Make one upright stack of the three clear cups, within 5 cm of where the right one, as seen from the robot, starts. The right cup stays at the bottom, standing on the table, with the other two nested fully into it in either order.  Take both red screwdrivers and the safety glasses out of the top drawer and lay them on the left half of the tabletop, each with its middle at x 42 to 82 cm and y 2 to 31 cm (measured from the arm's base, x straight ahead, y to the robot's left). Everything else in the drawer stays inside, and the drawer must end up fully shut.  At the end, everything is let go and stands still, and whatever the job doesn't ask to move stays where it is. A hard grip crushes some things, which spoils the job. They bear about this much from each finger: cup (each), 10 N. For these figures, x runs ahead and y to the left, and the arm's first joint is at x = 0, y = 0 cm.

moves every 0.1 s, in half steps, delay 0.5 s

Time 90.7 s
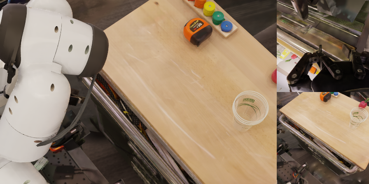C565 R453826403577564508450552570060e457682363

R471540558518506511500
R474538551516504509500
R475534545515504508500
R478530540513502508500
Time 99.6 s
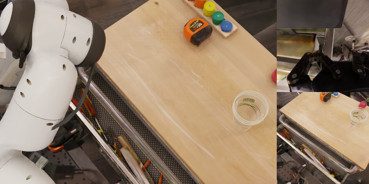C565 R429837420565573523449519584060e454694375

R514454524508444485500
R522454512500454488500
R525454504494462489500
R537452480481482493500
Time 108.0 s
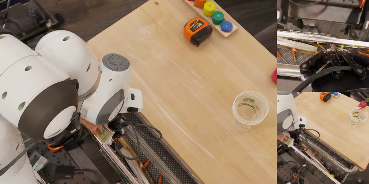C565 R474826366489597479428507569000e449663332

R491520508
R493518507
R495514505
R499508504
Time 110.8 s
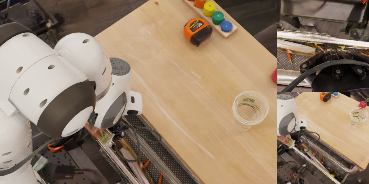C565 R473831367487597479428505569000e456665334

R495536509
R496536511
R496532513
R498526514
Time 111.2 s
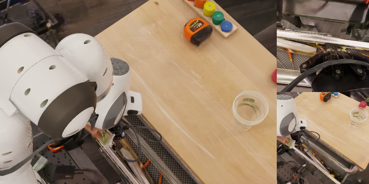C565 R473832367489597479427506568000e457666334

R498522514
R498522512
R498522512
R498522512
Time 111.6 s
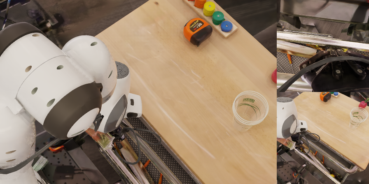C565 R473834366489597479427506568000e459667335

R498520511
R497516509
R499508506
hold
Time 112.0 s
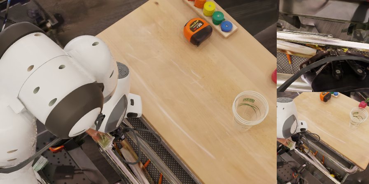C565 R473834366489597479427506568000e460668335

R502496500
R502492498
R502492498
R502492498
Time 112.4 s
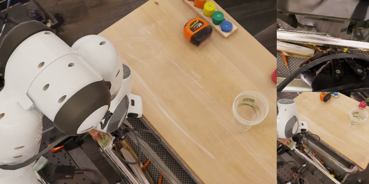C565 R473837368487597479428505569000e462669337

R502492498
R502492498
R502492498
R499494496
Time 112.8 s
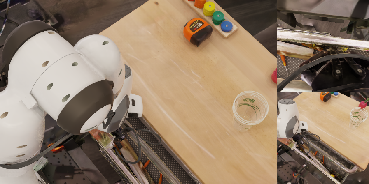C565 R473837368487597479428505569000e463670338

R499496496
R497496494
R497498496
R497500496
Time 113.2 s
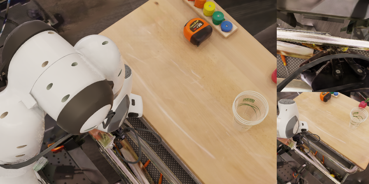C565 R473837368487597480428505569000e463670338

hold
hold
hold
R500500500500500500532
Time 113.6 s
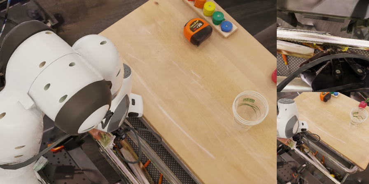C565 R473837368488597480428505569000e462669337

R500500500500500500532
R500500500500500500530
R500500500500500502520
R498502500500500502518
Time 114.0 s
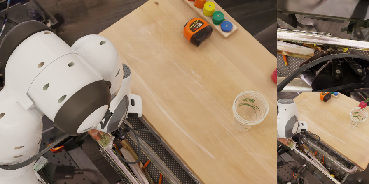C565 R473837368487597480428505569000e462669337

R498502500500500502518
R498502500500500502518
R500502500500500502518
R500502498500500502518
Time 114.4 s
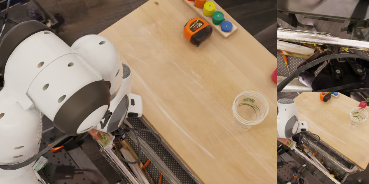C565 R473836368488597480428505569014e462669337

R500502498500500502518
R500502498500500500518
R500502500500500500518
R500502500500500500518
R500502500500500500518
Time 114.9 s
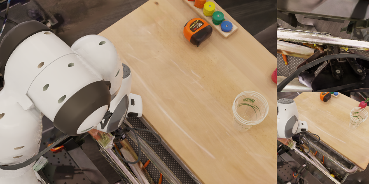C565 R473836368487597480428505569014e462669337

R500502500500500500518
R509492505500502486518
R520482509501504469518
R527460506502510465518
R527438506503514467518
R524416498501514480518
R522400488494512491518
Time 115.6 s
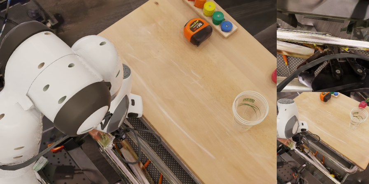C565 R473836368488597480428505569014e461669337

R509386484491510506518
R500376486489504516518
R499358492499502516518
R504346501509502515518
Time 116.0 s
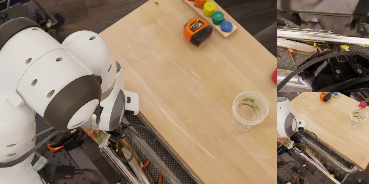C565 R477832368499598479432515572014e454666336

R522366525512502508518
R538392542513500504518
R546420553511500504518
R553454564507500505518
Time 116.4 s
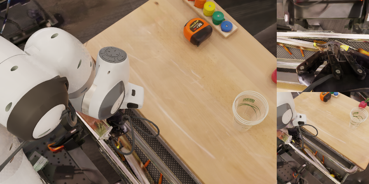C565 R477818366492596473435515574015e441660328

R559476573503502506517
R564492580501502506517
R571502585501502506517
R577508584499502506517
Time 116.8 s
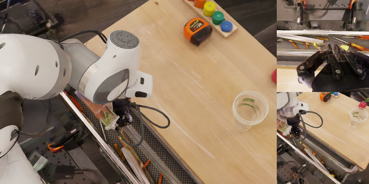C565 R482801369490597478435510575015e429657320

R581508582497502505517
R580514576496502503517
R574520569496502503517
R565522558494502501517
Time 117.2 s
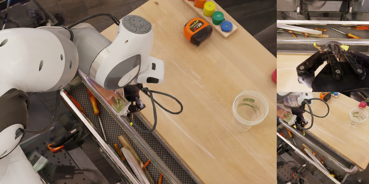C565 R490796379489598481435508575015e433658322

R555522548494504501517
R542516535494504501517
R533518527496504499517
R528518520496504499517
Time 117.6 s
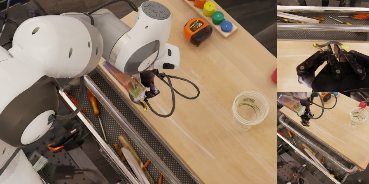C565 R499797389488598482434506575015e443661329

R523520514495504497517
R520520513495502497517
R520520513497502496517
R521520515497504496517
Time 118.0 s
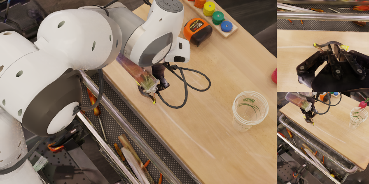C565 R504800395486597481434505575015e451664334

R521522517499504496517
R521518515499504496517
R520512513499504496517
R518508511499504494517
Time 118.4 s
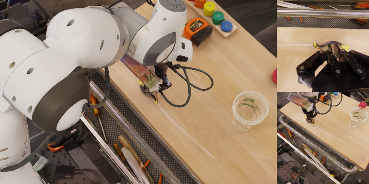C565 R505803395486597480434506575015e454665336

R518504511499502494517
R516504511499502494517
R516504511499502494517
R512504512501502496517
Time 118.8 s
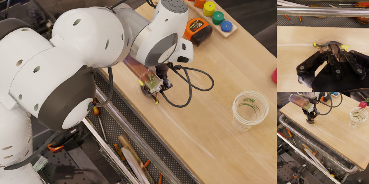C565 R506805396485597480434505575015e455666337

R508504509500502498517
R503504506500502498517
R500502502500500500517
R498500500500500500517
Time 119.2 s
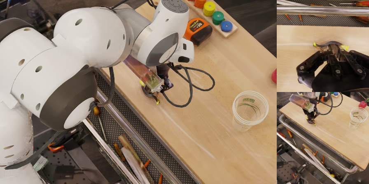C565 R507805396486597479434507575015e456667337

R498500500500500500517
R498500500500500500517
R498500500500500500496
hold
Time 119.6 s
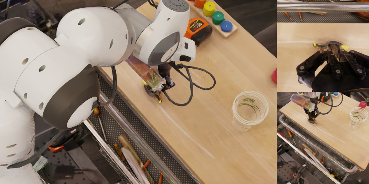C565 R508806397487597480435507576015e457667338

hold
hold
hold
hold
hold
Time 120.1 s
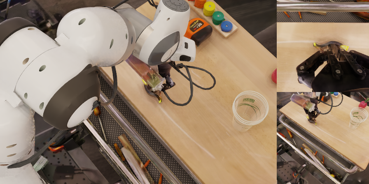C565 R508806397487597480435507576015e457667338

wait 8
R483464495502498502490
R470430491505498503490
R442440483507496505540
R414458474510494509540
R394484463512492510540
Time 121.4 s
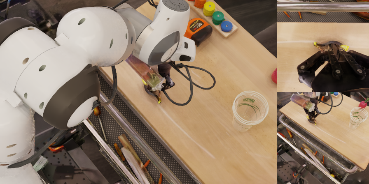C565 R508806397487597480435507576011e456667338

R411498464512492508540
R413508466513492508540
R413510468513492508540
R410512469515492508530
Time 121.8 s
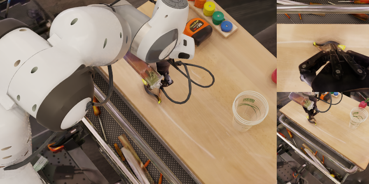C565 R505801397487597481435506576012e453665336

R422508473513492506521
R431504475513492506511
R439502478513492504500
R446500481513494504500
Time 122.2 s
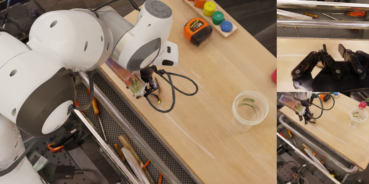C565 R492803393483597485434500575050e446662332

R453498484511494502500
R459496487509494503500
R466494490509494503500
R470494493508494501500
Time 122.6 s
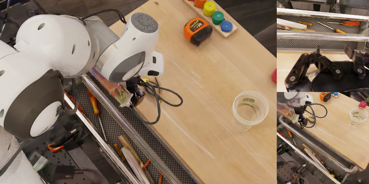C565 R482807390480597489432494573070e442660330

R475494494508496501500
R475494494508496501500
R475494494509496503500
R479492495508496501500
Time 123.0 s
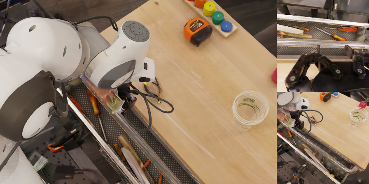C565 R476808388478597490431492572070e439660329

R485490496506496501500
R489490498506496499500
R492488499506496499500
R492488501506496501500
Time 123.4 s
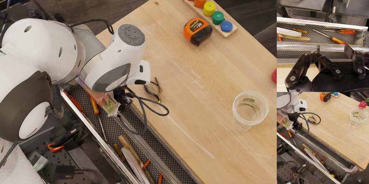C565 R473809387477597492431490572070e438659328

R492488501506496501500
R494490499
R498492498
R499496496
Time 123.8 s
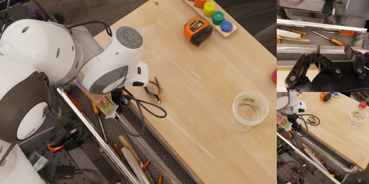C565 R472809386477597492431490571070e437659327

hold
hold
R504502499
hold
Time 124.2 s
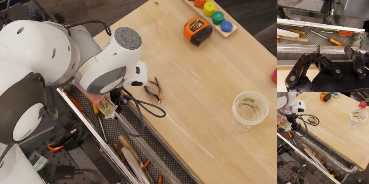C565 R471808387477597494430488570070e435659326

hold
hold
R498502502
R499502504
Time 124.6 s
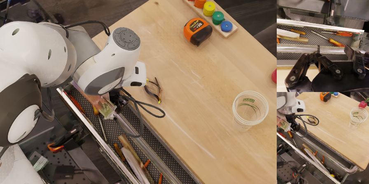C565 R471808386478597495429488570070e434658326

hold
hold
hold
hold
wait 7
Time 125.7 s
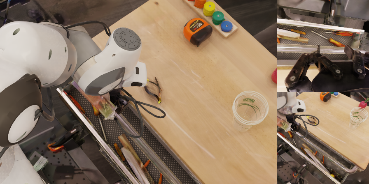C565 R471808386478597495429488570070e434658326

hold
hold
R495524483503500491500
R488550467507500483500
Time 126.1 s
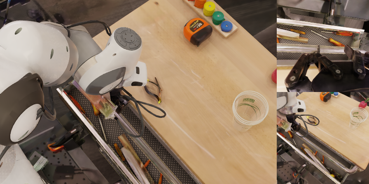C565 R471808387477597495429487570070e435659326

R485566458510500478500
R480580455510500478500
R481580461509498480500
R487574470507498483500
R489556482506498487500
R492548491505498491500
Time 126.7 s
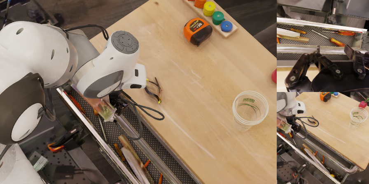C565 R471813384482598497429489570070e436659328

R496542499503496493500
R498536502503496495500
R498534502503496495500
R502530502501498496500
